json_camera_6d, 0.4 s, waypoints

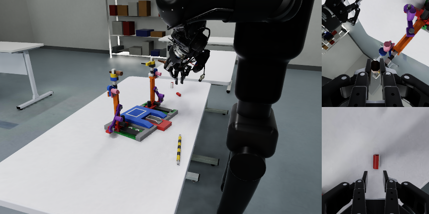R 101 -139 1289, -1 92 40, 92 -15 35, 31. L 31 -190 1000, -29 11 95, -50 83 -25, 16. Camera 470, 0 -92 -40
{"right": {"position": [0.101, -0.139, 1.289], "rotation": [-0.382, -0.367, 0.848, 0.924, -0.147, 0.353], "gripper": 0.031}, "left": {"position": [0.031, -0.190, 1.000], "rotation": [0.815, 0.550, 0.183, -0.501, 0.828, -0.253], "gripper": 0.016}}

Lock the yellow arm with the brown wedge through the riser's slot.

{"right": {"position": [0.101, -0.137, 1.290], "rotation": [-0.386, -0.369, 0.845, 0.923, -0.155, 0.354], "gripper": 0.032}, "left": {"position": [0.025, -0.196, 1.009], "rotation": [0.862, 0.445, 0.241, -0.386, 0.886, -0.256], "gripper": 0.000}}
